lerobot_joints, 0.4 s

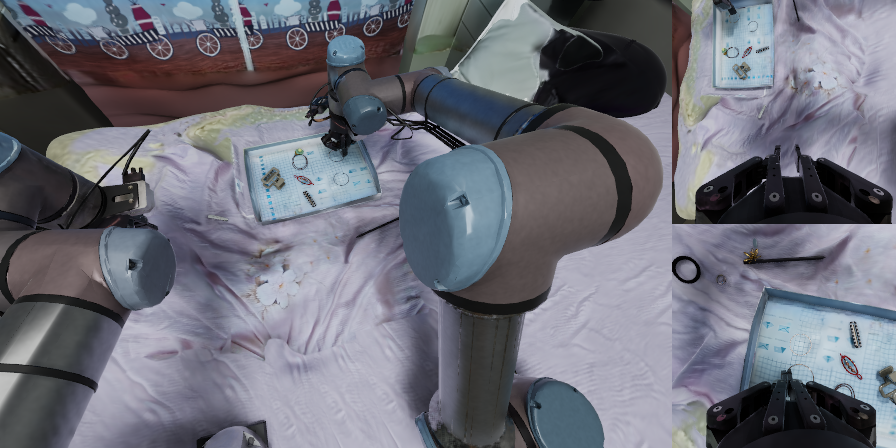R joints 94 -52 81 -118 -90 -11, 693 -99 91, 0 0 -100, -26 96 0, 3. L joints 79 -102 119 -115 -89 -101, 440 341 269, 14 0 -99, -99 -3 -14, 24. Camera 162 36 785, 40 -9 -91, -21 -98 0
{"right_j1.pos": 94.0, "right_j2.pos": -51.8, "right_j3.pos": 80.8, "right_j4.pos": -118.4, "right_j5.pos": -89.9, "right_j6.pos": -10.7, "right_grip.pos": 3, "left_j1.pos": 79.4, "left_j2.pos": -102.3, "left_j3.pos": 119.4, "left_j4.pos": -115.3, "left_j5.pos": -88.9, "left_j6.pos": -101.4, "left_grip.pos": 28}

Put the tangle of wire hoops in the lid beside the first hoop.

{"right_j1.pos": 93.7, "right_j2.pos": -48.6, "right_j3.pos": 81.4, "right_j4.pos": -122.2, "right_j5.pos": -89.8, "right_j6.pos": -10.5, "right_grip.pos": 0, "left_j1.pos": 79.4, "left_j2.pos": -102.3, "left_j3.pos": 119.4, "left_j4.pos": -115.3, "left_j5.pos": -88.9, "left_j6.pos": -101.4, "left_grip.pos": 27}
